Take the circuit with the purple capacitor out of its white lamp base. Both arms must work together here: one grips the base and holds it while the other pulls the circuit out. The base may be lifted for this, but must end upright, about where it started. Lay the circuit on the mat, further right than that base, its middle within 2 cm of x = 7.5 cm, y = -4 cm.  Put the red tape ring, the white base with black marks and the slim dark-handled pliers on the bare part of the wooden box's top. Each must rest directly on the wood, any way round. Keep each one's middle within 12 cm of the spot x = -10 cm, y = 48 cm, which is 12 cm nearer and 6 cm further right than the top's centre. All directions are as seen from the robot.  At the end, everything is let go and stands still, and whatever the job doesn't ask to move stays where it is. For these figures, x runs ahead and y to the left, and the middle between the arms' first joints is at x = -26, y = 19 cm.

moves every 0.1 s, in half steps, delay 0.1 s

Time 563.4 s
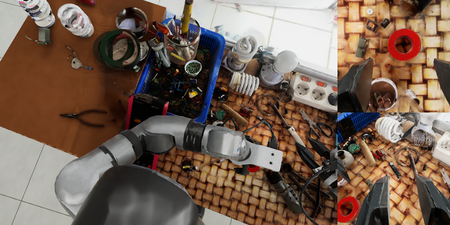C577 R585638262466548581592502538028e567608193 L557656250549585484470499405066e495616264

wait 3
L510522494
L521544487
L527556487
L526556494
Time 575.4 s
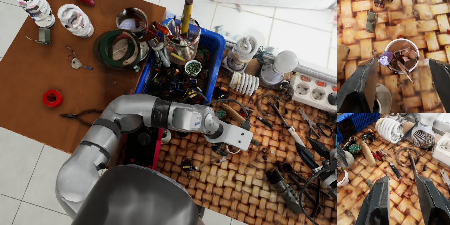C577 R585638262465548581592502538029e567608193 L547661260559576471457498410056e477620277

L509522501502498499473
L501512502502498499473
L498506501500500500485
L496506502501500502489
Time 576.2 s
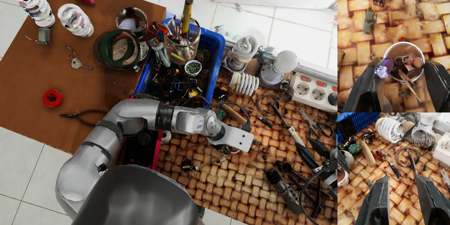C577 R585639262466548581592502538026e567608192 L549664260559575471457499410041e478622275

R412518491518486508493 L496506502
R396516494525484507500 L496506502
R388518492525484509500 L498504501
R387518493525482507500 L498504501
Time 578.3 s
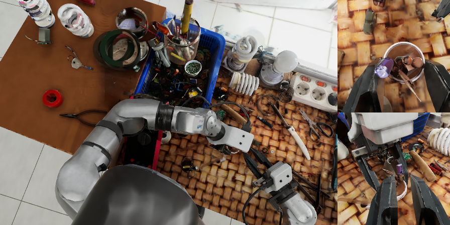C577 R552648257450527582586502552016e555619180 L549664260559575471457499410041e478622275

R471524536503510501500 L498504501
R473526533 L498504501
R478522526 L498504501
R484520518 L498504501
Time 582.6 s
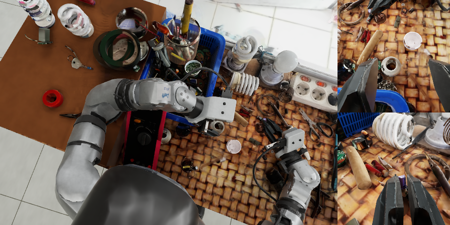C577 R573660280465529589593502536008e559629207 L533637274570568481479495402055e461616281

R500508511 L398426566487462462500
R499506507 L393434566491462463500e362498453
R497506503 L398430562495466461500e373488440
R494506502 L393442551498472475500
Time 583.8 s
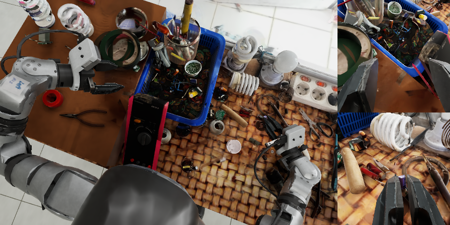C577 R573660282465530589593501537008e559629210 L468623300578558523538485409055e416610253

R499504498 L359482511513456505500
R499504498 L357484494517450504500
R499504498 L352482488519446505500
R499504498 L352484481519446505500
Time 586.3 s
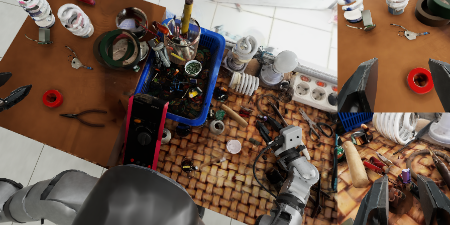C577 R572662281463532587593502538031e559629209 L413620297542553574587499451055e413616228

R506484493
R506478484
R507468475496502502500
R503460475494502502500
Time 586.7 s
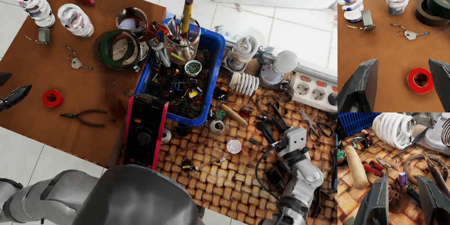C577 R573659279464531588593501537031e560628207 L413620297542553574587499451055e413616228

R487462484489504505527
R474468495485506506527
R461478505480510508515
R454486510475512508500
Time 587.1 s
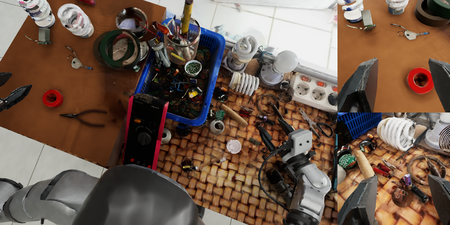C577 R572653276466537586594506534056e562623199 L413620297542553574587499451055e413616228

R441498505471510503500
R432506498467508499500
R418514486466500490500
R408522476463494485500
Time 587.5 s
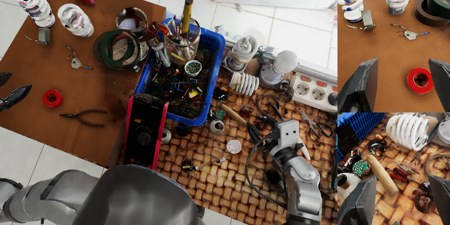C577 R561652278471551581596511527058e564620197 L413620297542553574587499451055e413616228

R405524468465488478500
R405526464466484475500
R422526463471484477500e498518531
R441526466477486481500e493524531
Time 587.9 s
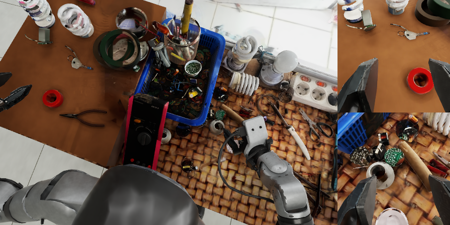C577 R545654274473569567594504534058e565618200 L413620297542553574587499451055e413616228

R469520478485494489500
R490512487492498492500
R500508494
R501504497
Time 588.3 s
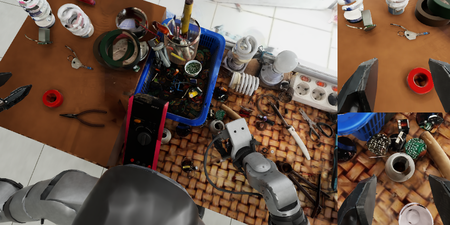C577 R539656270475575561593501538058e565621203 L413620297542553574587499451055e413616228

R501506497
R501506497
R502504499
hold
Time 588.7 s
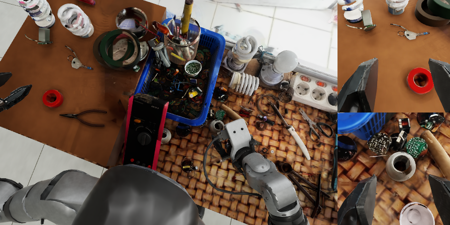C577 R539657270475576560593501538058e564621204 L413620297542553574587499451055e413616228

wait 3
R498520512495502498500
R493540525488504498500
R490552528488504496500
R494556522490504496500
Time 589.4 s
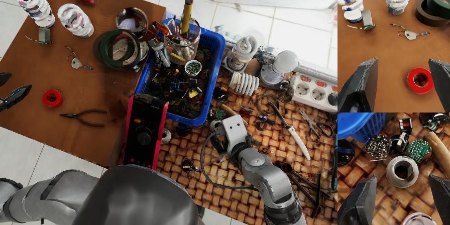C577 R537660273475578558593502537058e563624207 L413620297542553574587499451055e413616228

R498544516496502495500
R498530516
R498512512502500499475
R497502508503498501475
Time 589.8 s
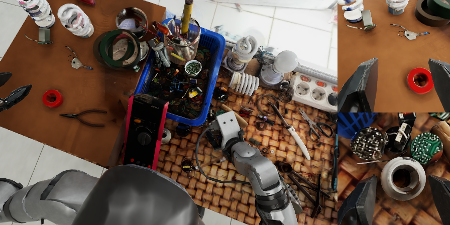C577 R537668276478580556594501535052e561627211 L413620297542553574587499451055e413616228

R496500502501498502486
R497500499500498500487
R497500499498500501487
R497500499498500501487
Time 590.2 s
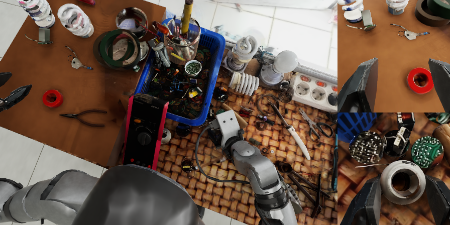C577 R537668276478579557594501535046e561627211 L413620297542553574587499451055e413616228

R499486498
R498472496
R498448496
R498428501
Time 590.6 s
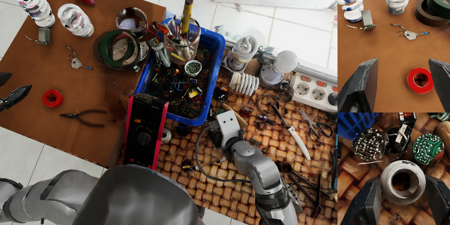C577 R537666275478581555594502535046e561626212 L413620297542553574587499451055e413616228

R499432498
R498442496
R497466497e511482506
R496482500e511484500
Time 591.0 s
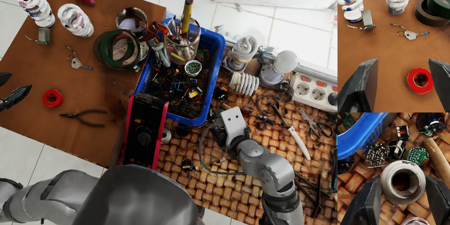C577 R537656275478580555594501535046e562625214 L413620297542553574587499451055e413616228

R496492502
R493494503
R497494503
R499494503
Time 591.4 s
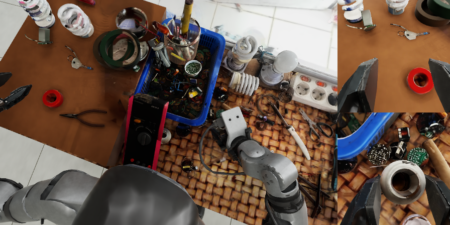C577 R537655275478580555593501536046e563623214 L413620297542553574587499451055e413616228

R499496503
hold
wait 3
R493468477501484502490
R485436454499468503490
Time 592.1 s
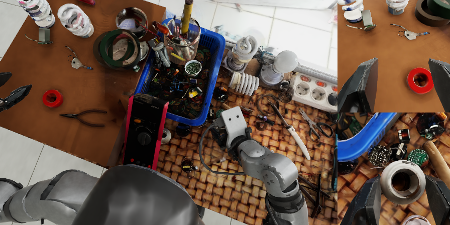C577 R537654275477580556593502536046e564622215 L413620297542553574587499451055e413616228

R456406473506458508490
R428394504511456515490e521432541
R412398534513462521490e509436568
R410412548509470522490
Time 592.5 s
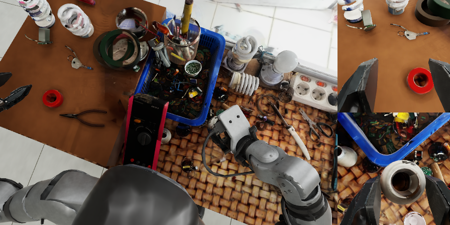C577 R529636274461575554582501558046e568612219 L413620297542553574587499451055e413616228

R398428557503474523490
R400436561500476515490
R391462556494480500490e442442604
R383484551488484488490e419436603
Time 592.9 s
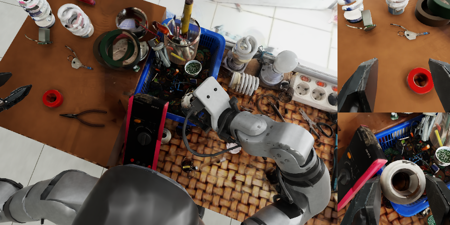C577 R510620284443566549568504573046e562603237 L413620297542553574587499451055e413616228

R376504545486488482490
R378514544483490481490
R383526542489496483490
R384538544494502485490
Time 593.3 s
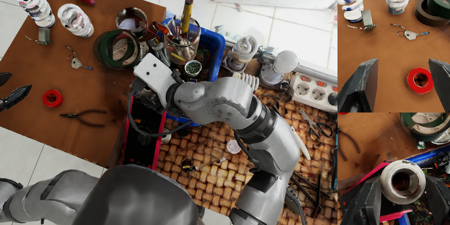C577 R484619291444574537558504581046e543593253 L413620297542553574587499451055e413616228

R388546538498504490490
R392546536501506491490
R410542533501508493490
R427538532502508495490
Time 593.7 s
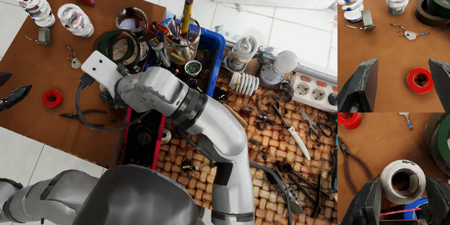C577 R461627294447579532556503583046e521590258 L413620297542553574587499451055e413616228

R449542530503508497490
R464546528503506497490
R486554523503504497490
R504558524505506496490
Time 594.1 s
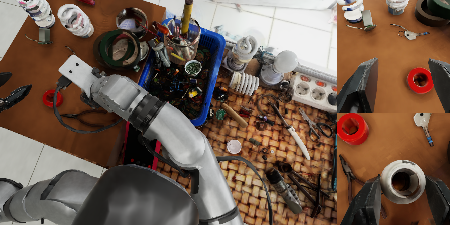C577 R448635295448580532557504582046e506591255 L413620297542553574587499451055e413616228

R512550519505504496490
R512538512507502495490
R508520510505500496514
R507510506505500496513
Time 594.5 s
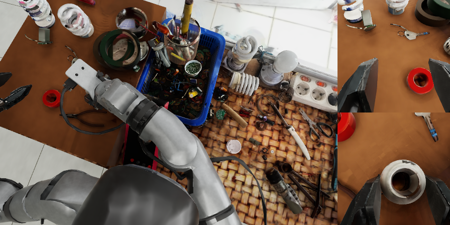C577 R449642297449579533559504581047e504595254 L413620297542553574587499451055e413616228

R508504510505502496509
R507502506
R507504506
R506504504
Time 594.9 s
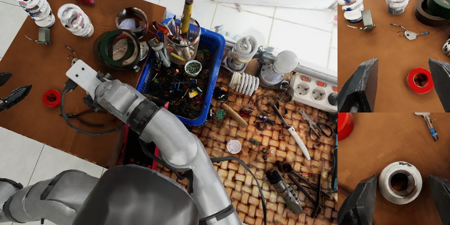C577 R449643297449579534559503581057e504596254 L413620297542553574587499451055e413616228

R506504504
R506502504
R503502503
hold
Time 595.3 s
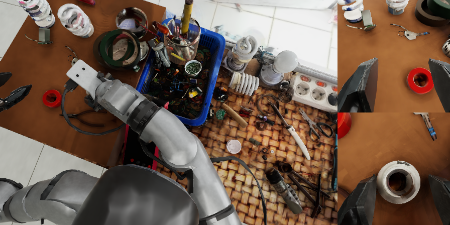C577 R449643298450579535559502581057e504596254 L413620297542553574587499451055e413616228

hold
hold
hold
R504490498
R511480500
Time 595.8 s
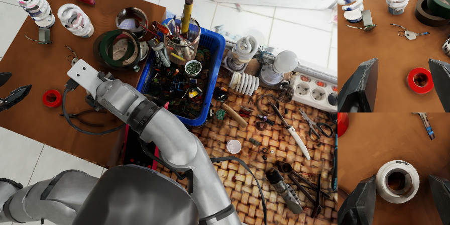C577 R450643298451579535559501581057e504596254 L413620297542553574587499451055e413616228

R512470493
R511464485
R512452476
R516440472495496504500
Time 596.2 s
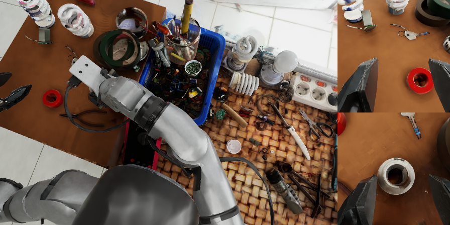C577 R453638299452580537560499580057e509594256 L413620297542553574587499451055e413616228

R515438468495496504500
R515436468497496503500
R503456475497496503500
R495476483497496503500
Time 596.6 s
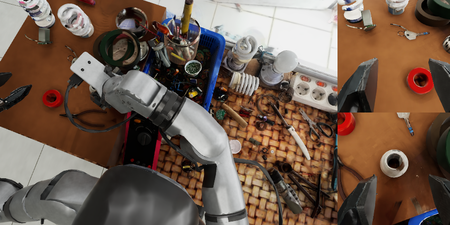C577 R458629296452580537560499580057e515591257 L413620297542553574587499451055e413616228

R491490489
R492490492
R492490492
R492490492
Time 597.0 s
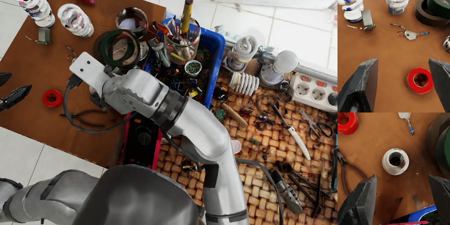C577 R458628295452580536559499581057e516590257 L413620297542553574587499451055e413616228

R493492494
R497496497
hold
hold
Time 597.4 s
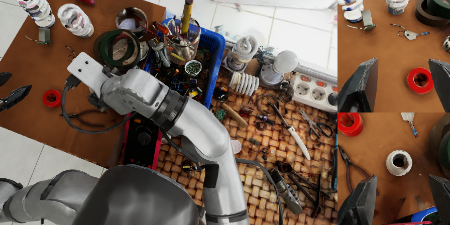C577 R457627294451580535559501581057e515590257 L413620297542553574587499451055e413616228

hold
hold
hold
hold
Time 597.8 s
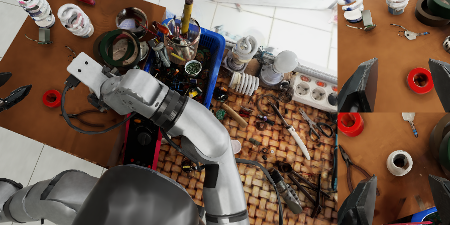C577 R457627294451580535558501581057e515590257 L413620297542553574587499451055e413616228

hold
hold
hold
hold
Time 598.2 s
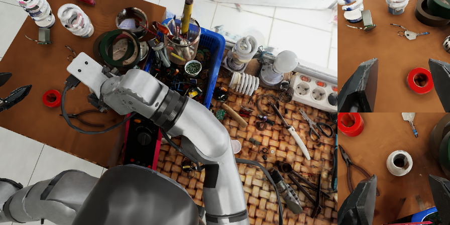C577 R457627294451580535558501581057e515590257 L413620297542553574587499451055e413616228

hold
hold
hold
hold
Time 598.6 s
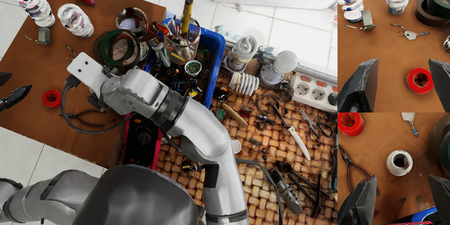C577 R457627294451580535558501581057e515590257 L413620297542553574587499451055e413616228

done
